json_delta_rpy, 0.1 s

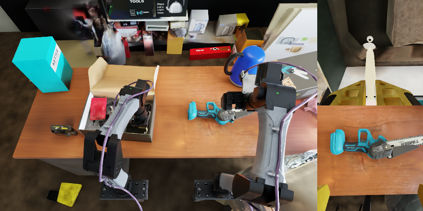R 276 -256 304, 45 1 -89, -2 -100 -2, 93. L 272 122 128, -2 -9 -100, 99 -13 -1, 6. Camera -83 35 923, 49 2 -87, 0 -100 -2

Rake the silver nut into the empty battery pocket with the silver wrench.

{"left": {"position": {"x": 0.4, "y": 4.0, "z": 0.0}, "rotation": {"roll": 0.0, "pitch": 0.0, "yaw": 0.4}, "grip": 0.00}}
